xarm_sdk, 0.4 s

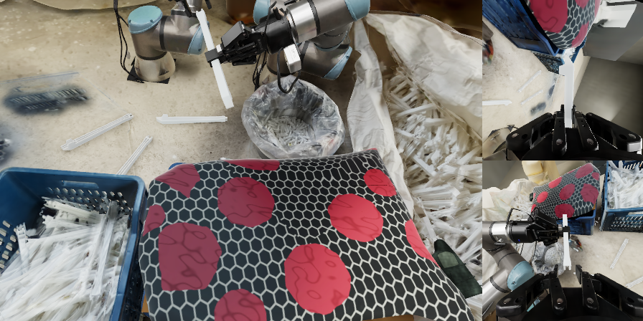R 277 4 443, 26 43 -87, 28 -89 -36, 42. L 387 54 401, 29 -89 -36, 42 -22 88, 17. Camera 924 147 842, -55 -1 -84, -11 99 6
right.set_servo_cartesian([276.5, 4.5, 442.7, -157.5, -20.5, 9.1])
right.set_gripper_position(409)
left.set_servo_cartesian([387.2, 54.0, 400.6, 112.0, 18.0, 25.2])
left.set_gripper_position(164)

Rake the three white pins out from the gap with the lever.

right.set_servo_cartesian([283.5, 7.7, 438.7, -157.5, -20.5, 9.5])
right.set_gripper_position(24)
left.set_servo_cartesian([387.2, 54.0, 400.9, 112.0, 18.0, 25.2])
left.set_gripper_position(4)
